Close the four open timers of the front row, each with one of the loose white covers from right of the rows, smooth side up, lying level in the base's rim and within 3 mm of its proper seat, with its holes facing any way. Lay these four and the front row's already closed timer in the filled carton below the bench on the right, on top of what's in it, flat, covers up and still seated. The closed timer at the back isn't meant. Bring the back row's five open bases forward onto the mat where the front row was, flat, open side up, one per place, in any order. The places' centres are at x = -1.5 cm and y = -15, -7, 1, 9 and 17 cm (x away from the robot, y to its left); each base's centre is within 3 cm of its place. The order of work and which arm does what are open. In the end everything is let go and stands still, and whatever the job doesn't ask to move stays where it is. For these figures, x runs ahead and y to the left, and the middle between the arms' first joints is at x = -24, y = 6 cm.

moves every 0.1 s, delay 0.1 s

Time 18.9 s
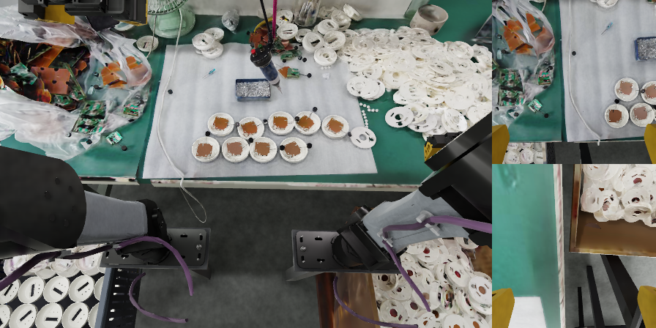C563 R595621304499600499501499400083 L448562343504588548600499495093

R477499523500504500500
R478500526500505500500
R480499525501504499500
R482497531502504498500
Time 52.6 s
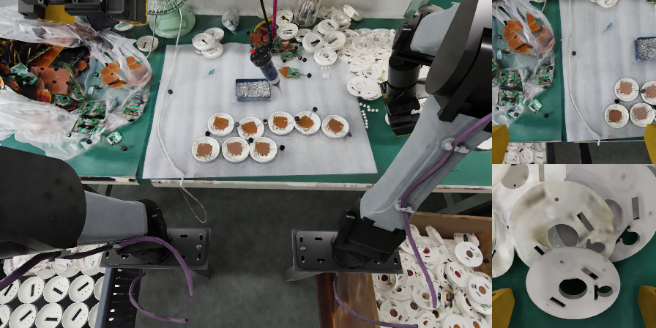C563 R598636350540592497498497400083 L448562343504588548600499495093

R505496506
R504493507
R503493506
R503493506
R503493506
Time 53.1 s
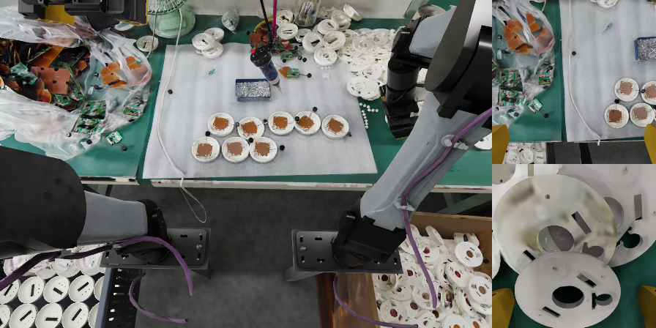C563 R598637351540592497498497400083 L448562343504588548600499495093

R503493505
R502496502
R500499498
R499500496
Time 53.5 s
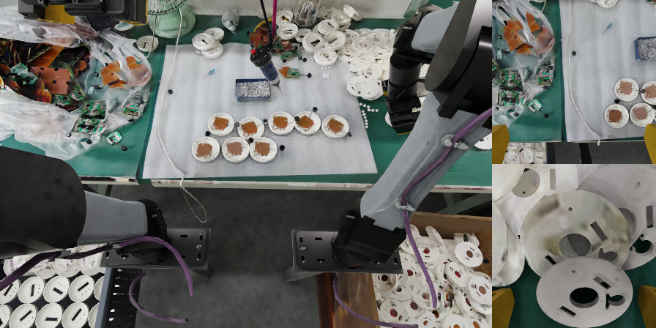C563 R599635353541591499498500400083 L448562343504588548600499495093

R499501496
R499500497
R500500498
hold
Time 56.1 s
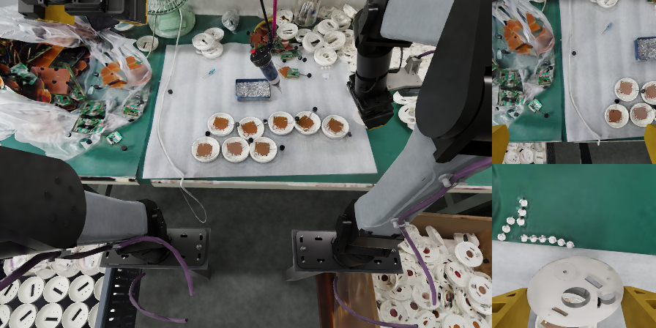C563 R570622344532595500515495401058 L448562343504588548600499495093

R453497475499495508490
R461496479500496507490
R463496478500497507490
R462497476499497507490
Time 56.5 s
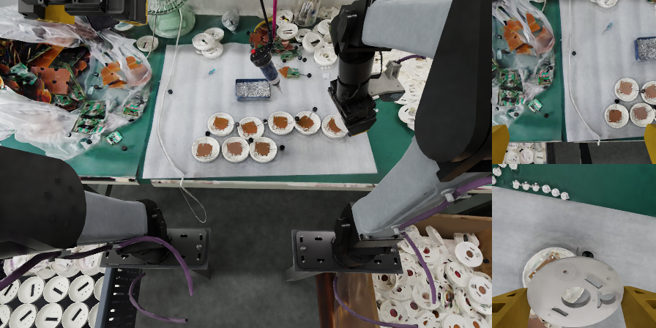C563 R559621339527596501522495403058 L448562343504588548600499495093

R455497473499496508490
R463497478499497507490
R464497477499498507490
R463498476498498508490
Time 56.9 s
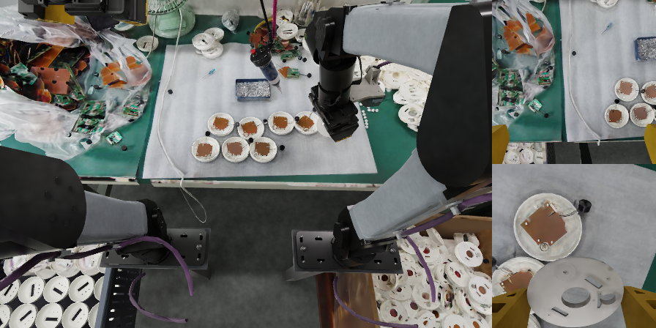C563 R547621335523597503529496404058 L448562343504588548600499495093

R457498474498496508490
R453498475498496509490
R453498477497496509490
R453498478497497509490
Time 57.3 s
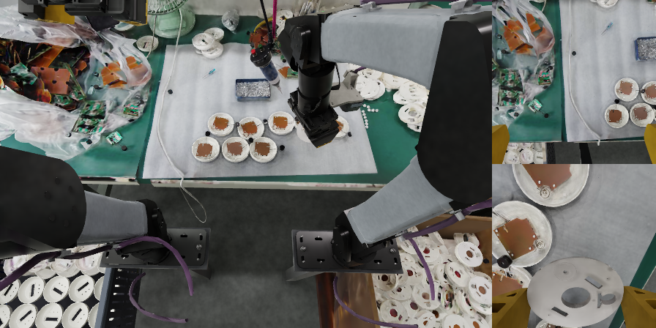C563 R533621331517599503538497407058 L448562343504588548600499495093

R452497484497497509490
R451496490497497509490
R450495496497496509490
R462497496497498507490
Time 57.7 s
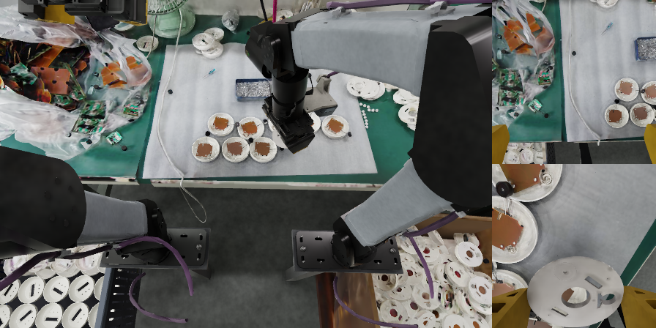C563 R519620329510599503545498411058 L448562343504588548600499495093

R463499499497498507490
R461500503496497507490
R456500507497496508490
R463500504497496507490
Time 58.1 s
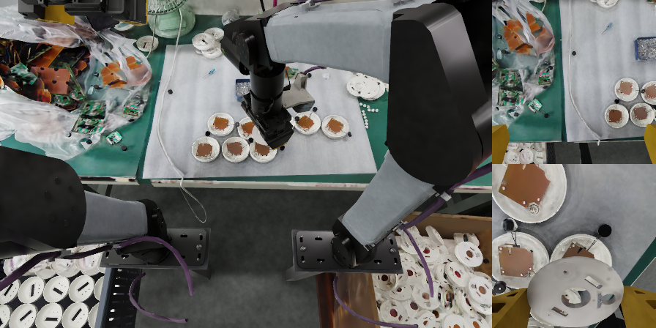C563 R508621332506600501550498413058 L448562343504588548600499495093

R471505497497498505490
R475508493498500505490
R476511492499500504490
R477511494500501505490
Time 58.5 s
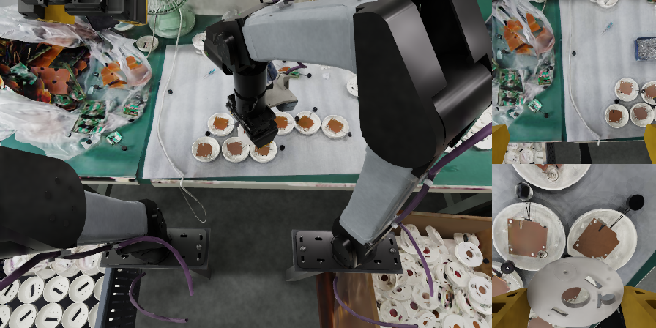C563 R502623331505600499553497415058 L448562343504588548600499495093

R479510496500501505490
R483510496500502505490
R485510495500502504490
R486510494499502504490
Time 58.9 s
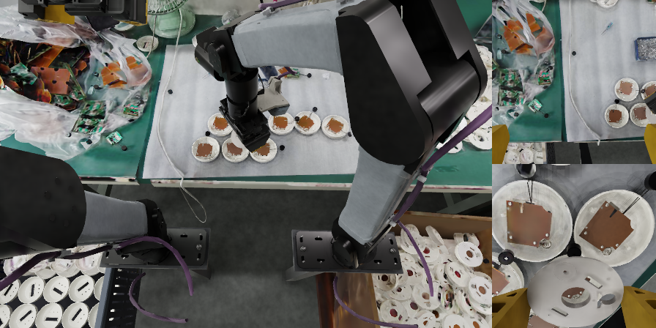C563 R499625331503600500553499415058 L448562343504588548600499495093

R488512492499501503490
R489513490498501503490
R491511491499501503490
R492509492499501503490
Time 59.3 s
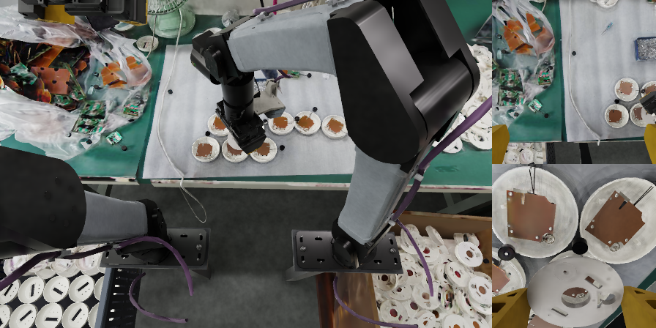C563 R497627330503600501553499415058 L448562343504588548600499495093

R493507493499501502490
R494506493498501502490
R494506493498501502490
R495505493498501502490
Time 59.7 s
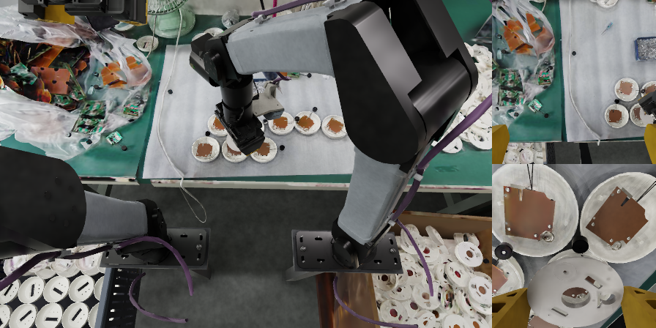C563 R497627330502600501552499415058 L448562343504588548600499495093

R495504494
R497503495
R498502498
hold
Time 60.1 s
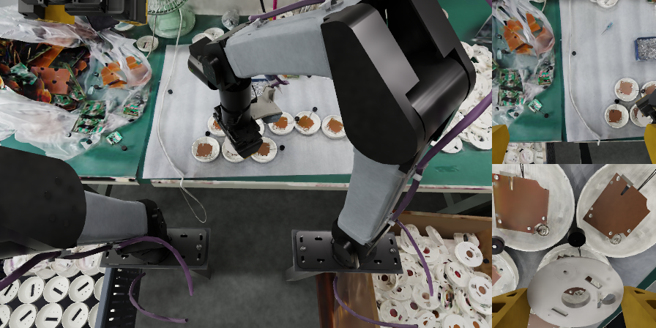C563 R496629329501600499552499415058 L448562343503588548600499495093

hold
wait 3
R500503499
R499506498
R498508498
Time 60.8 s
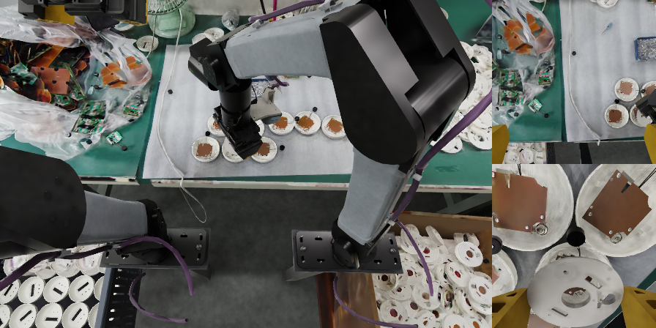C563 R496629328501600499552499414058 L448562343503588548600499495093

R497509499
R496508499
R496508500
R497505500
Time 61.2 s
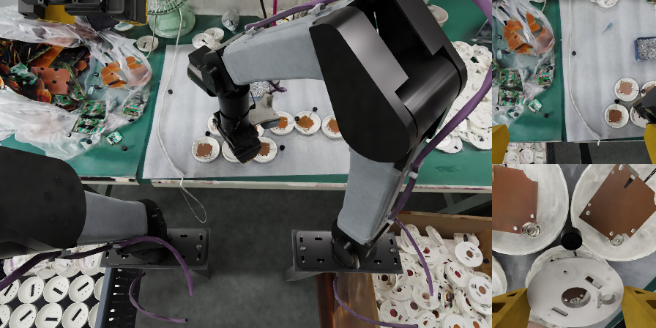C563 R495632327501600498552498415058 L448562343503588548600499495093

R498502501
hold
hold
hold
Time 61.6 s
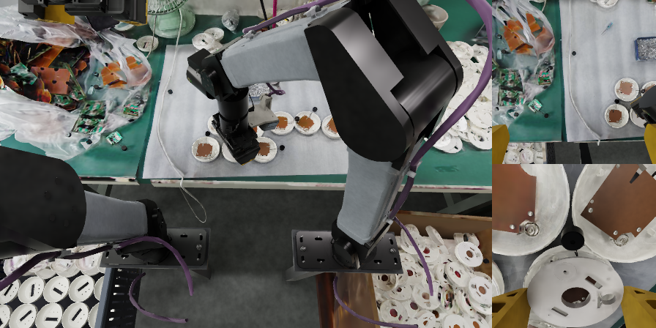C563 R494633327501600499552499415058 L448562343503588548600499495093

R499500501501500500516
R500500501500500500516
R499500501501500500512
hold
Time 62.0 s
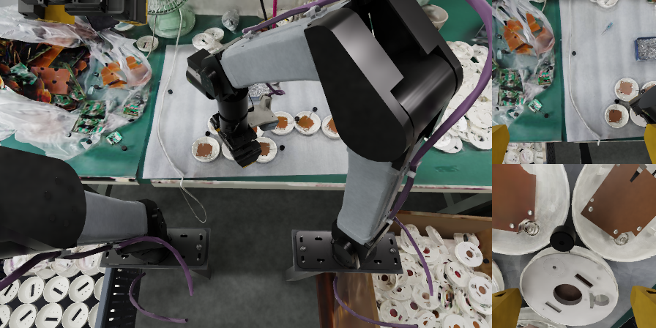C563 R494633327501600499552499415073 L448562343503588548600499495093

hold
hold
R500499502
R500498502
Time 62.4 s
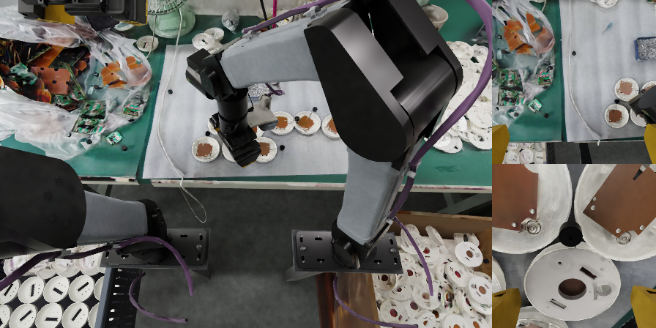C563 R494633327500600499552499415073 L448562343503588548600499495093

R500498502
R500499502
R500498502
R500498502
R500498502
R500498502
R500498502
R500498502
R500498502
R500498502
R501498501
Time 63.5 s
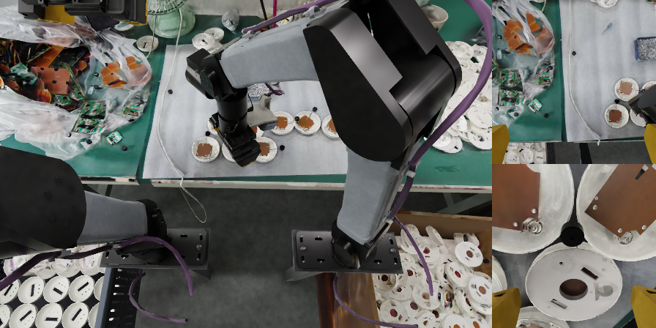C563 R494633328500600499552499414073 L448562343503588548600499495093

hold
R502500500
R502500500
R503502500
R503505501
R504508501
R503508500
R502506501
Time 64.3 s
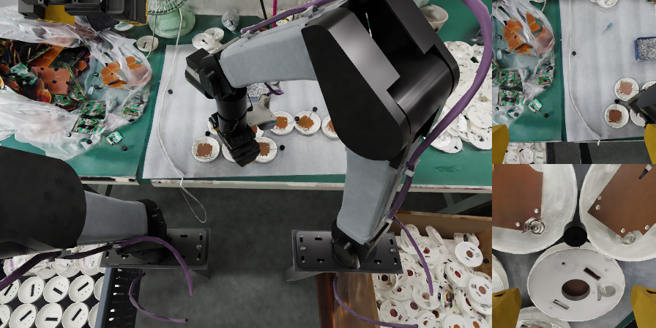C563 R494634328501600499552499415073 L448562343504588548600499495093

R502505501
R502505501
R502505501
R502505501
R502505501
R502504500
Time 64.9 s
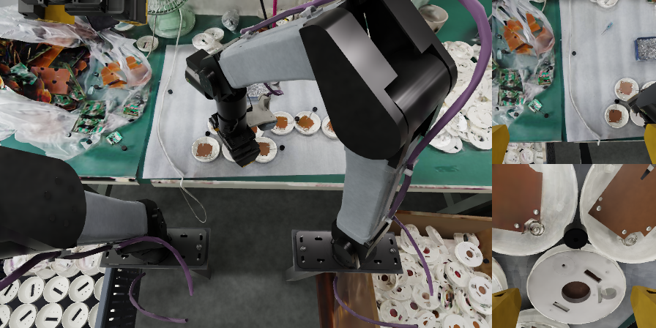C563 R494634328501600499552499415073 L448562343504588548600499495093

R502504500
R501502500
hold
hold
